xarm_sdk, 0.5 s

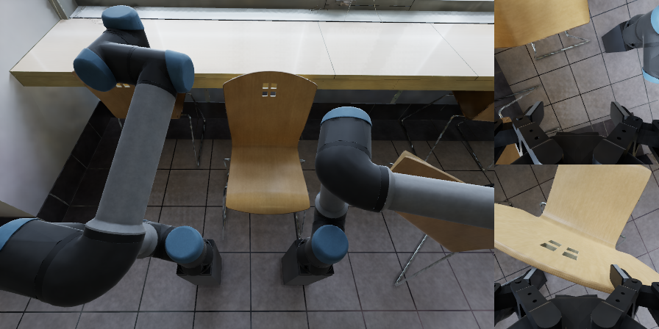R 66 -677 94, 21 -7 -97, -40 -91 -3, 85. L 340 316 168, 0 0 -100, -94 34 0, 84. Camera -192 48 684, 55 -1 -83, 0 -100 1
right.set_servo_cartesian([65.9, -677.0, 94.5, -178.4, -12.9, -24.2])
right.set_gripper_position(849)
left.set_servo_cartesian([339.8, 315.6, 168.1, 179.9, 0.0, -109.6])
left.set_gripper_position(844)

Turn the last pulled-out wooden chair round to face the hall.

right.set_servo_cartesian([85.1, -656.9, 95.3, -178.2, -13.1, -30.2])
left.set_servo_cartesian([339.9, 315.9, 168.3, 180.0, 0.0, -109.6])
left.set_gripper_position(845)
